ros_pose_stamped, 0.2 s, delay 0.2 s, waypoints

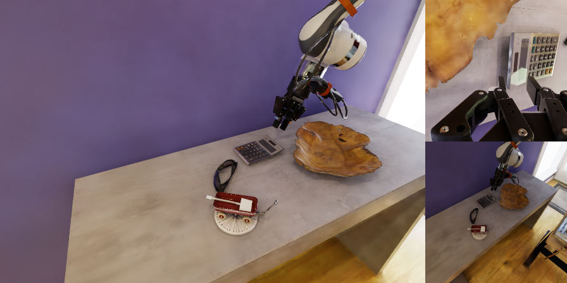R 623 226 77, 4 45 -89, 7 89 46, 34. Camera 146 759 453, 74 -41 -54, -50 -86 -3
pose: {position: {x: 0.6230, y: 0.2260, z: 0.0768}, orientation: {x: 0.037, y: 0.971, z: 0.234, w: 0.011}}
gripper: {position: 0.0345}

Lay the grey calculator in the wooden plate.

pose: {position: {x: 0.6288, y: 0.2319, z: 0.0628}, orientation: {x: 0.051, y: 0.965, z: 0.258, w: 0.012}}
gripper: {position: 0.0348}
